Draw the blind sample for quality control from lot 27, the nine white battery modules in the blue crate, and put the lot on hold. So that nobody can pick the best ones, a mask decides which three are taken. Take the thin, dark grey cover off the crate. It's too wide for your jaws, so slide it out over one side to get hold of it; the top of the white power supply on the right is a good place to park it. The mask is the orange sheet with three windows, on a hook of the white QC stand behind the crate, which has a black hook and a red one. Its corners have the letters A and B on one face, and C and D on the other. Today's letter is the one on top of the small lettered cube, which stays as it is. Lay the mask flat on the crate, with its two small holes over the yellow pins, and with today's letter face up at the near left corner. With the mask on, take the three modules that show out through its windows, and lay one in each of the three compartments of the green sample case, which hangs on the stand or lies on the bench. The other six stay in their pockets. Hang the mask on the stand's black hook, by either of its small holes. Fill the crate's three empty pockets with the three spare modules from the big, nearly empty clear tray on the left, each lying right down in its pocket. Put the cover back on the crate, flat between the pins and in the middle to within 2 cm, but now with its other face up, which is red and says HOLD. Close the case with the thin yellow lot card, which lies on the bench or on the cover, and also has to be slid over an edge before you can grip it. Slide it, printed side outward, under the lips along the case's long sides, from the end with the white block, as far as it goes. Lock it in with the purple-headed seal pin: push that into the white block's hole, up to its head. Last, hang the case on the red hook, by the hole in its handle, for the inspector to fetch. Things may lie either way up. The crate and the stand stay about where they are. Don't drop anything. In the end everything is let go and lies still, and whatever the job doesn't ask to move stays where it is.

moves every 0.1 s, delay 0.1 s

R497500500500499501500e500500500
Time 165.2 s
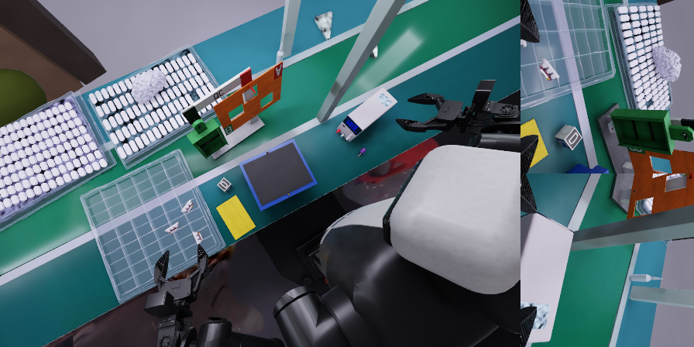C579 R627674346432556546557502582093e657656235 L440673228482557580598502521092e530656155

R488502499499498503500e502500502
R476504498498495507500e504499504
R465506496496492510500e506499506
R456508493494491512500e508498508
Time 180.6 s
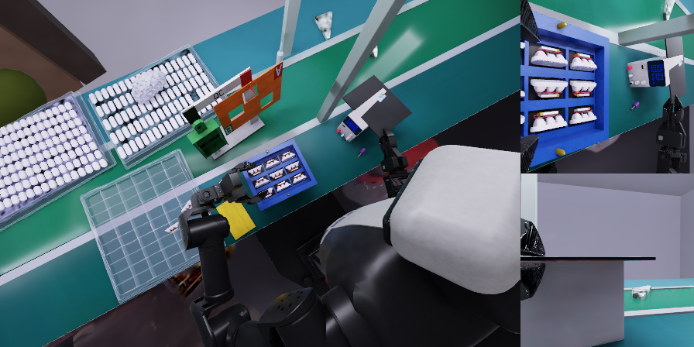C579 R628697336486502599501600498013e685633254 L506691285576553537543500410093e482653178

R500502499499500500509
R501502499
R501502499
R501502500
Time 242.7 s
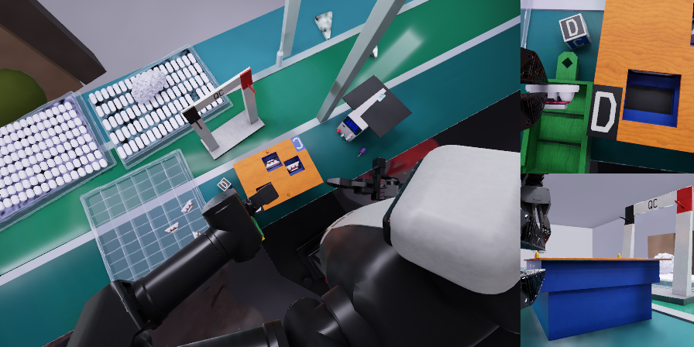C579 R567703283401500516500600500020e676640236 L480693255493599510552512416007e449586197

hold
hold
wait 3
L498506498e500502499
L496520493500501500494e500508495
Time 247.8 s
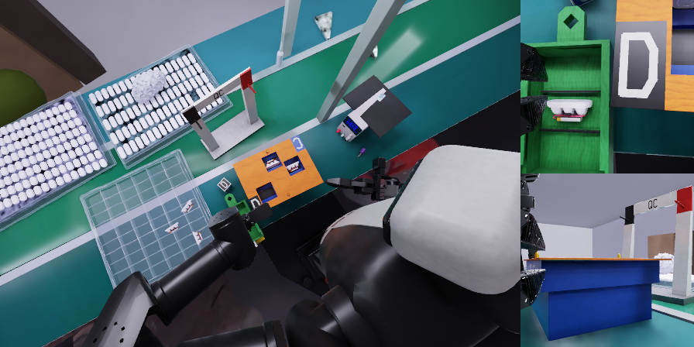C579 R567703283401500516500600500020e676640236 L475714245491599504545508411014e449595197

L511463560493502499500e508486560
L524462555494502497500e511488554
L529467545496502496500e512491544
L524478529498501497500e509495529
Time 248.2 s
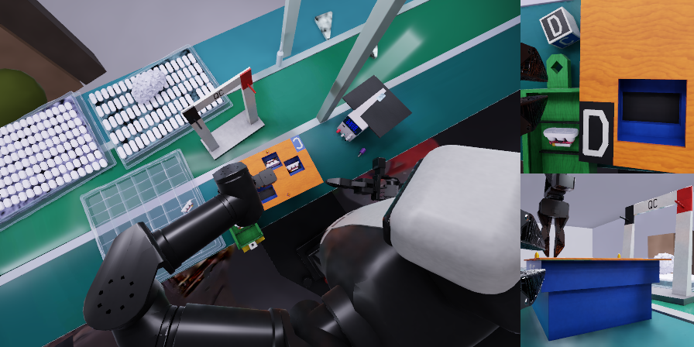C579 R567703283401500516500600500020e676640236 L480700265493599492544496410014e451590218

L511491513e505498514
L503498504
hold
hold
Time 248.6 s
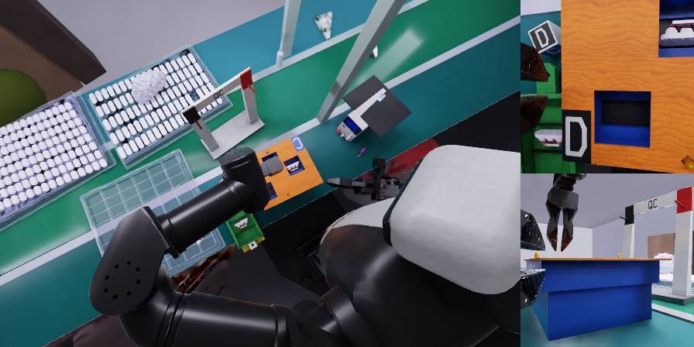C579 R567703283401500516500600500020e676640236 L484696270495599491543494410014e453589225

hold
L503501509e503503509
L510502528499500500500e510510526
L525504551498500499500e520522545
L546505564498499495500e531532555
L564505561498497491500e537537553
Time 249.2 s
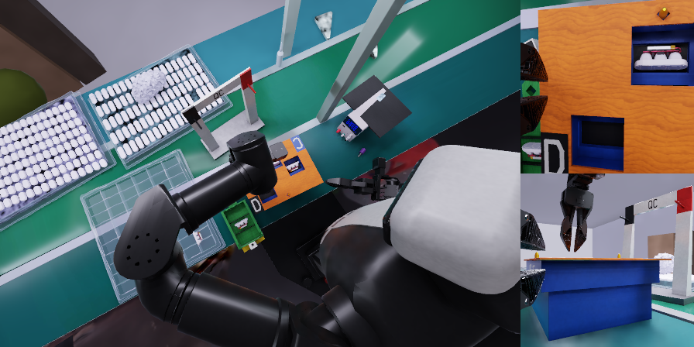C579 R567703283401500516500600500020e676640236 L490697283496599488544491410014e459594235

L566504548498496490500e537535542
L550503529498497492500e527525527
L523502512499498496500e512512511
L505501503
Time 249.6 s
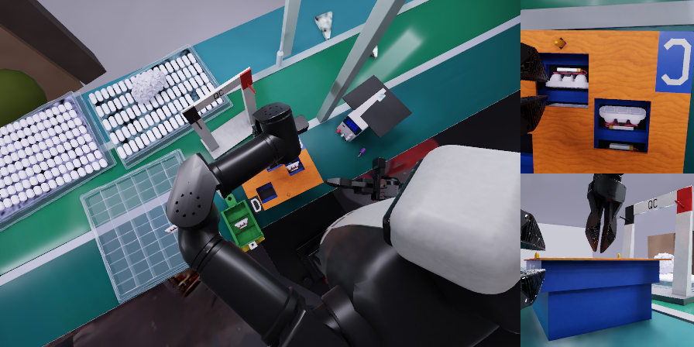C579 R567703283401500516500600500020e676640236 L511698299507599486546484412014e470605250

hold
hold
hold
L499506501500502500500
L498512502500503500500
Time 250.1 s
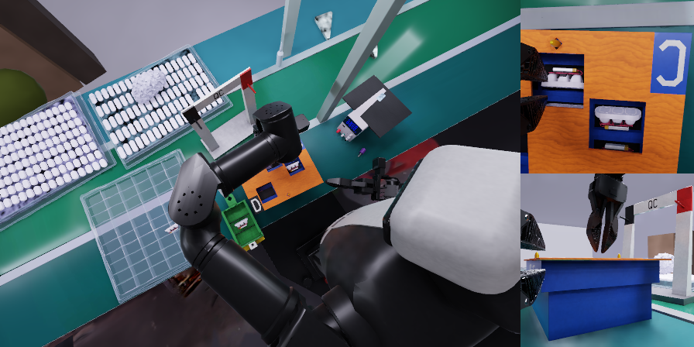C579 R567703283401500516500600500020e676640236 L512699300507599486546484413014e471606251

L498513500500503500500
L499514499
L500515499
L499511499
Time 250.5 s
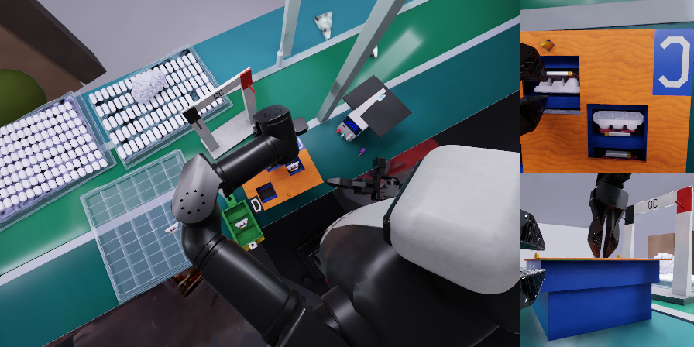C579 R567703283401500516500600500020e676640236 L511704300507599486543484411014e471607251

L501508499e503498503
L500507501e503497503
L499505501
L499504500
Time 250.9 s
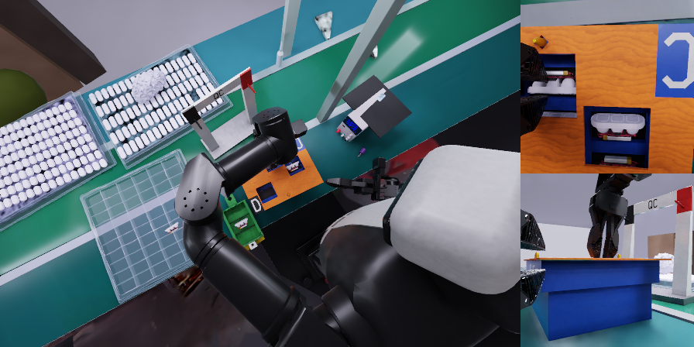C579 R567703283401500516500600500020e676640236 L511707300507599486543484411014e472608251

L500502500
hold
L500502500500500500486
L500502500500500500486
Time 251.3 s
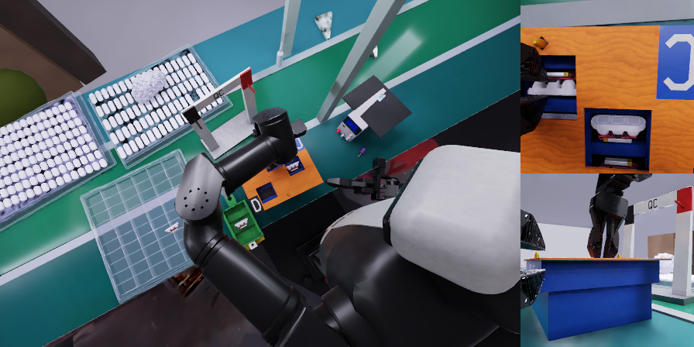C579 R567703283401500516500600500020e676640236 L511707300507599486543484411013e472608251

L500502500500500500489
L499503500500500500495
L499503500500500500495
L499503500500501501495
L499497500
L500491500
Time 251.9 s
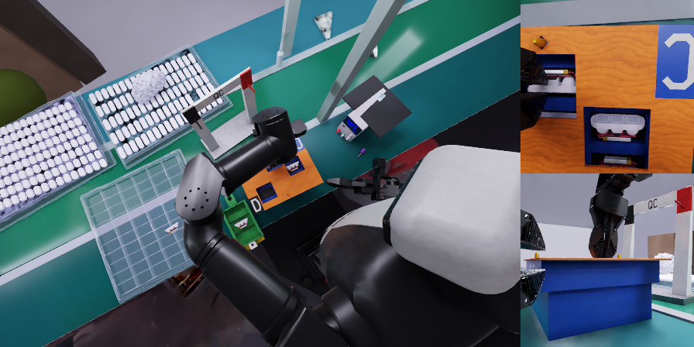C579 R567703283401500516500600500020e676640236 L511707300507599485543484411006e472608251

L500486499
L501484499
L500488500
L500488500
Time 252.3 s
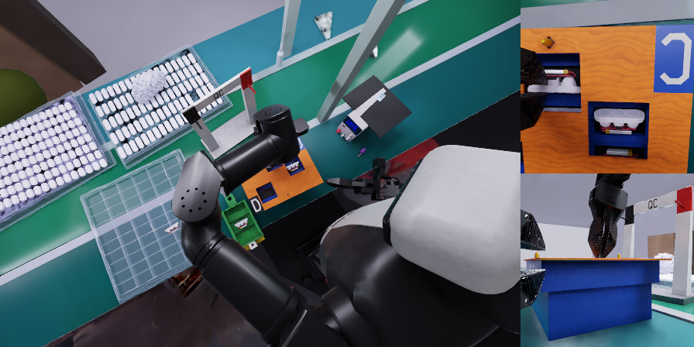C579 R567703283401500516500600500020e676640236 L512702300506599485543484411006e471605251

L500487499
L500484499e498483500
L500484499e498481500
L498488502
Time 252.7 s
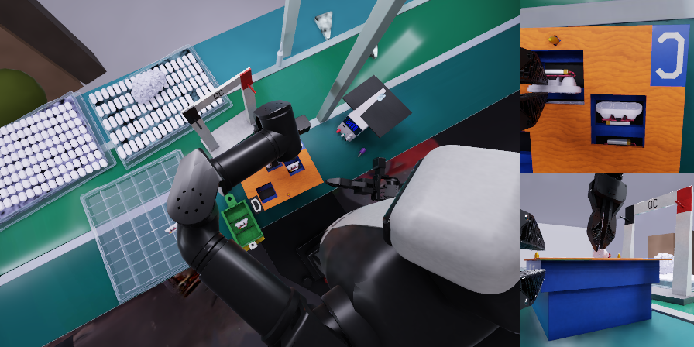C579 R567703283401500516500600500020e676640236 L512697299507599485543483411006e471601251

L499495501
hold
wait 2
L499500497500499499495e496502496
L496500492499498496495e489507487
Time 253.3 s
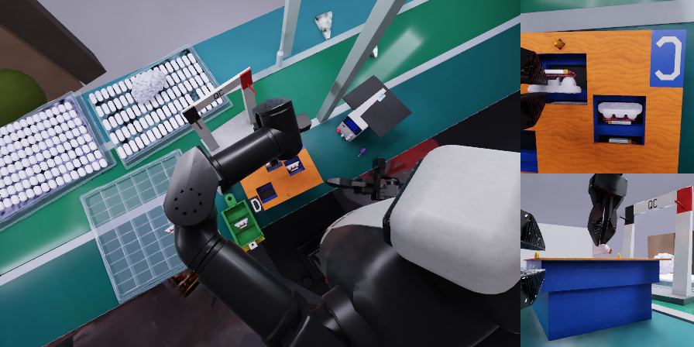C579 R567703283401500516500600500020e676640236 L512695299507599485543484411006e470599250

L490500485499497493495e480513476
L484499477499496491495e472517463
L479497470499494490495e469519452
L473495464499493491495e470520443
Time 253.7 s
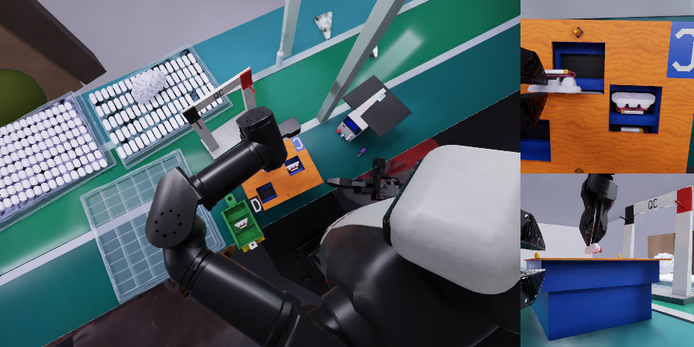C579 R567703283401500516500600500020e676640236 L507694292517597484545479413006e462603240

L467493459499493493495e473517436
L464491454499493495495e478513432
L462490452499493497495e484507432
L464489452499494500495e489502436
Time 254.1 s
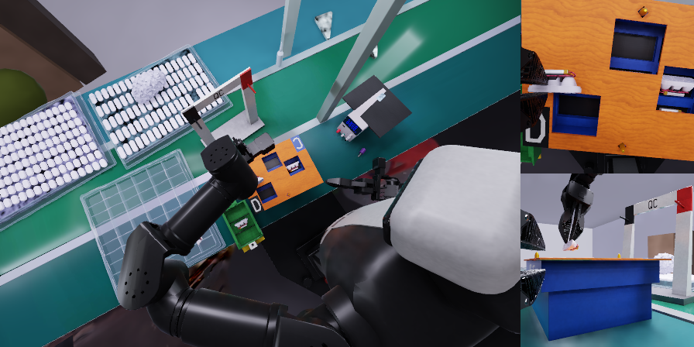C579 R567703283401500516500600500020e676640236 L493691276526595485551473418006e452609216

L468489457499495502495e495498446
L477491466499497502495e498496459
L486494478e500497475
L495498491e500499489
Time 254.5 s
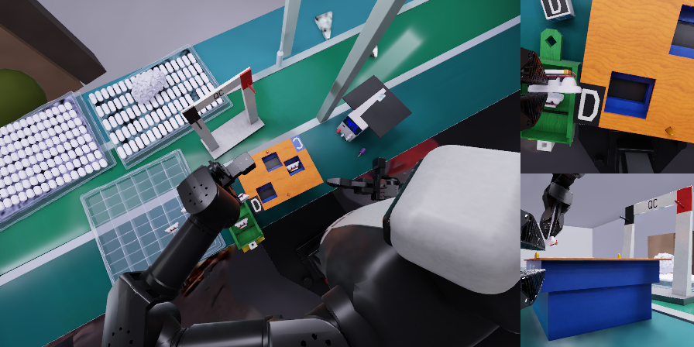C579 R567703283401500516500600500020e676640236 L482687260525596485556473422006e450609196

L499500498
hold
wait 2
L493519496500501503495e501505497
L482561483501507510495e504516489
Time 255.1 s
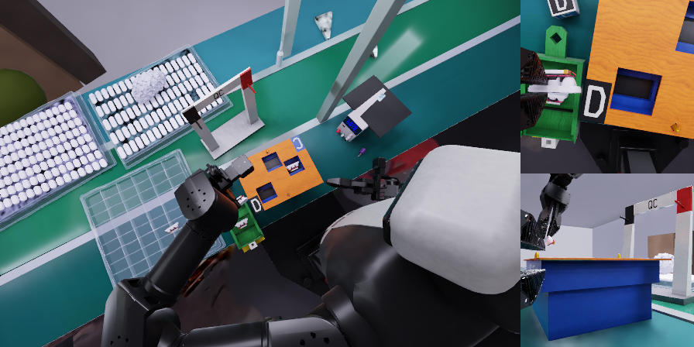C579 R567703283401500516500600500020e676640236 L480688259524596485556474421006e450610193

L482591464501513513495e507523481
L495578457499512509495e507519481
L502537472498506503495e504509490
L501509491
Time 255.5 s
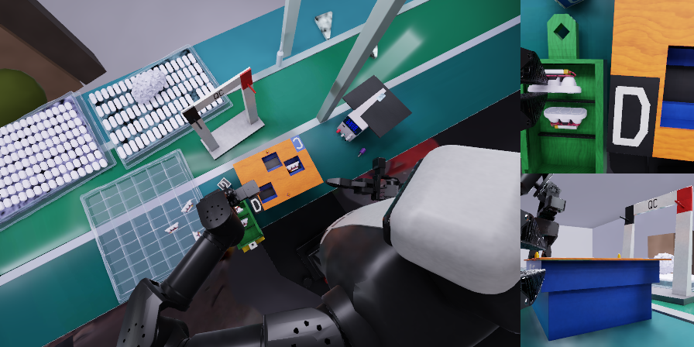C579 R567703283401500516500600500020e676640236 L475715249508599486547484413006e452616188

hold
hold
hold
L500506501
L501512501
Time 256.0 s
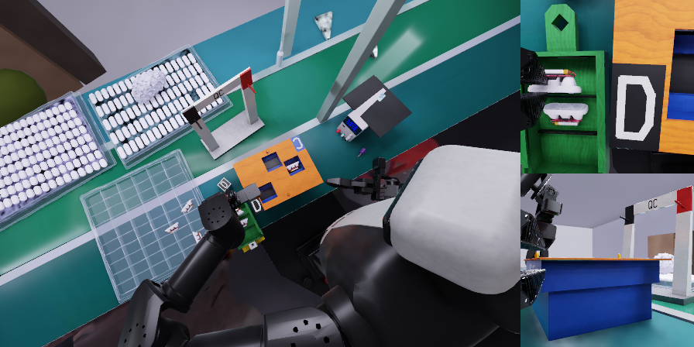C579 R567703283401500516500600500020e676640236 L475716248507599486546484413006e452616188

L502513501
L503512500
L502512500
L502509499
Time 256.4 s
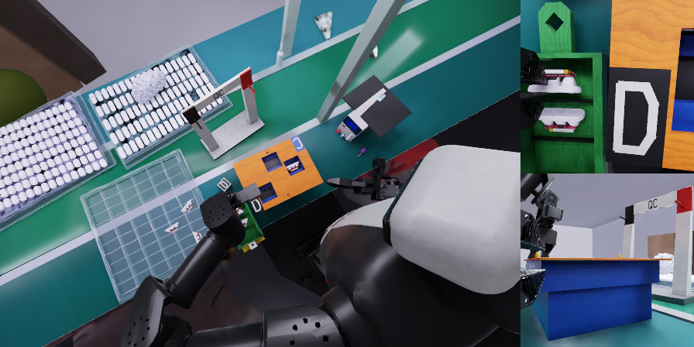C579 R567703283401500516500600500020e676640236 L475721249507599486546485413006e453618189

L501508499
L501508500
L502507500
L502504500
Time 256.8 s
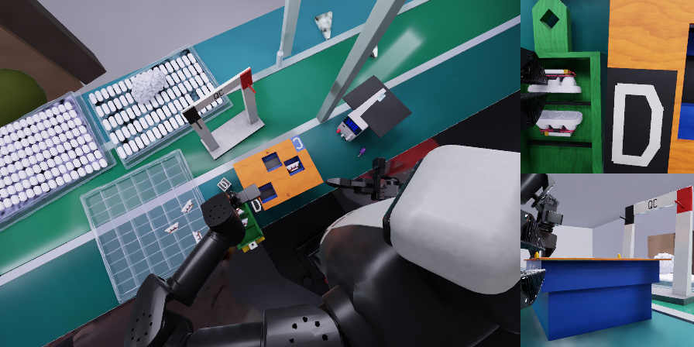C579 R567703283401500516500600500020e676640236 L475724249507599486546484413006e453619190

L502502500499500499514
L501501500499500500508
L501501500500500500506
hold
